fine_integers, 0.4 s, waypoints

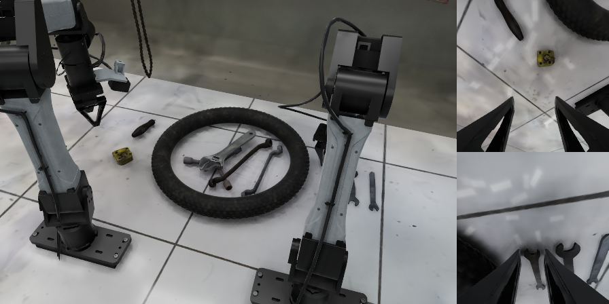R 378 -244 16, -2 0 -100, -19 -98 0, 37. L 260 333 136, -1 0 -100, -71 -71 0, 64. Camera -339 -181 641, 72 21 -66, 28 -96 0
37776,-24392,1625,-31276,2939,307,3695,25973,33270,13638,29000,-12053,-106,6382

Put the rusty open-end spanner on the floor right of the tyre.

37852,-24389,7149,-31295,2973,241,3720,25983,33274,13632,29018,-12041,-100,6364
